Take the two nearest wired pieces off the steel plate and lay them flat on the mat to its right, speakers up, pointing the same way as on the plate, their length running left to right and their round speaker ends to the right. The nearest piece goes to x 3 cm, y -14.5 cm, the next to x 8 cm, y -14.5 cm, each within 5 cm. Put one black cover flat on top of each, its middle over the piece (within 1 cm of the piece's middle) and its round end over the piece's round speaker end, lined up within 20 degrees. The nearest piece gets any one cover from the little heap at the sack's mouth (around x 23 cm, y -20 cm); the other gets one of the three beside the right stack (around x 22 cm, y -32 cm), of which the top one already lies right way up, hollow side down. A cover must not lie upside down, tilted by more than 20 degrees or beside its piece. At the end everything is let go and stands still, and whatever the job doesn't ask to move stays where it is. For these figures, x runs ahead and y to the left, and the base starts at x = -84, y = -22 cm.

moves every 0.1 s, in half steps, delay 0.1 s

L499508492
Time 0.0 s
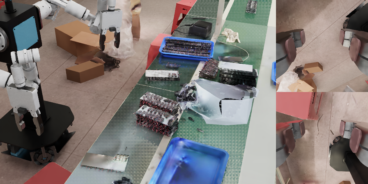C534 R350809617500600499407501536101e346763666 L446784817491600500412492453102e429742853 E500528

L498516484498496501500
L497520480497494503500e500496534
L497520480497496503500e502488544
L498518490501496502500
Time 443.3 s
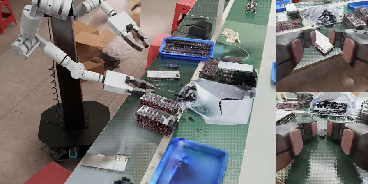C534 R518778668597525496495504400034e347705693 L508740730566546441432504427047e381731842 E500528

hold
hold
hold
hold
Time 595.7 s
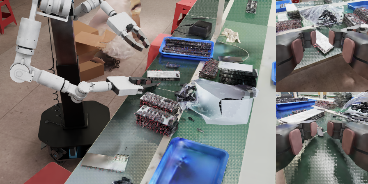C534 R520775681583527549550502413037e352716622 L508740730566546441432504427044e381731842 E500528

hold
hold
hold
hold
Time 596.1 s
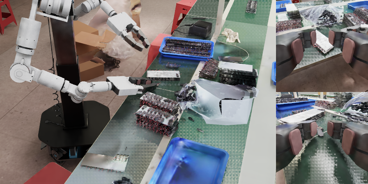C534 R520775681583527549550502413037e352716622 L508740730566546441432504427046e381731842 E500528

hold
hold
hold
hold
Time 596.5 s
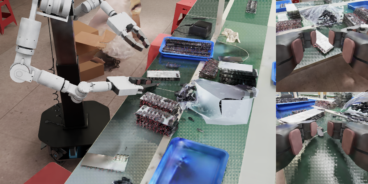C534 R520775681583527549550502413037e352716622 L508740730566546441432504427046e381731842 E500528

hold
hold
hold
hold
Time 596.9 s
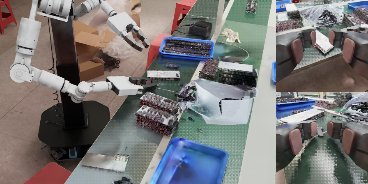C534 R520775681583527549550502413037e352716622 L508740730566546441432504427046e381731842 E500528

hold
hold
hold
hold
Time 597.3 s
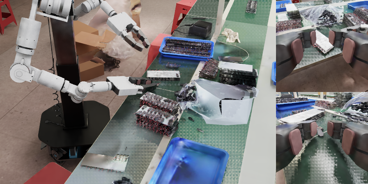C534 R520775681583527549550502413037e352716622 L508740730566546441432504427047e381731842 E500528

hold
hold
hold
hold
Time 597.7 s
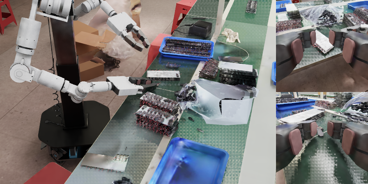C534 R520775681583527549550502413037e352716622 L508740730566546441432504427047e381731842 E500528

hold
hold
hold
hold
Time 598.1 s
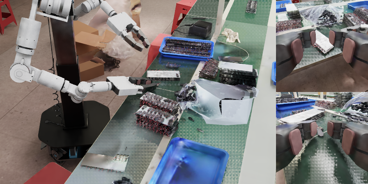C534 R520775681583527549550502413037e352716622 L508740730566546441432504427047e381731842 E500528

hold
hold
hold
hold
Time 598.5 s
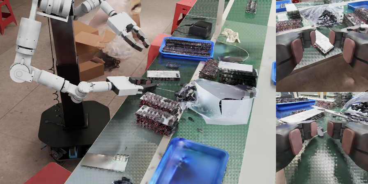C534 R520775681583527549550502413037e352716622 L508740730566546441432504427048e381731842 E500528

hold
hold
hold
hold
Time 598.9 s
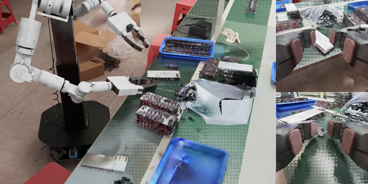C534 R520775681583527549550502413037e352716622 L508740730566546441432504427048e381731842 E500528

hold
hold
hold
hold
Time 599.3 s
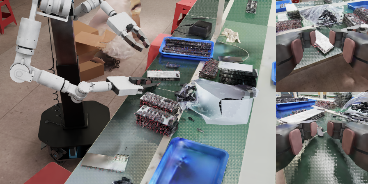C534 R520775681583527549550502413037e352716622 L508740730566546441432504427048e381731842 E500528

hold
hold
hold
hold
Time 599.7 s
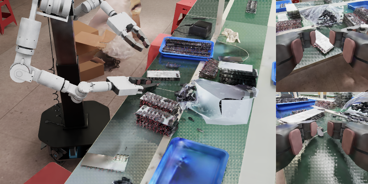C534 R520775681583527549550502413037e352716622 L508740730566546441432504427048e381731842 E500528

hold
hold
hold
hold
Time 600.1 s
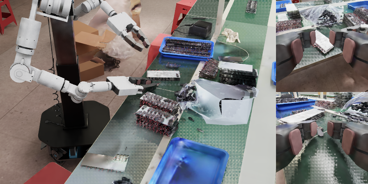C534 R520775681583527549550502413037e352716622 L508740730566546441432504427047e381731842 E500528

hold
hold
hold
hold
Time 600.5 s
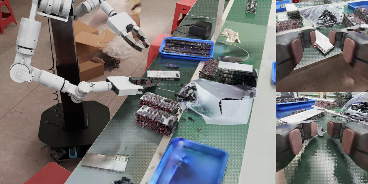C534 R520775681583527549550502413037e352716622 L508740730566546441432504427047e381731842 E500528

hold
hold
hold
hold
